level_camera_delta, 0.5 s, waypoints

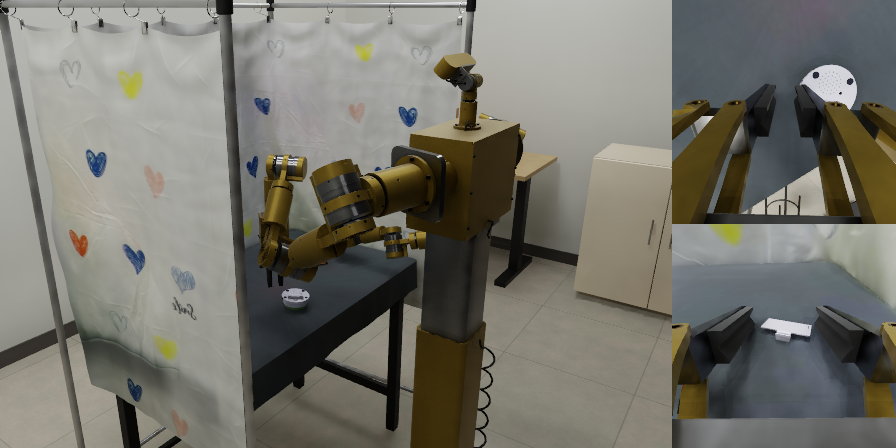R -79 861 2103, -73 39 56, 61 1 79, 64. L -186 782 1635, -2 100 9, 97 0 24, 20. Camera 875, 0 34 94, 100 0 0

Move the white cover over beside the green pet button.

R500500501500500500482 L500500500500500500502
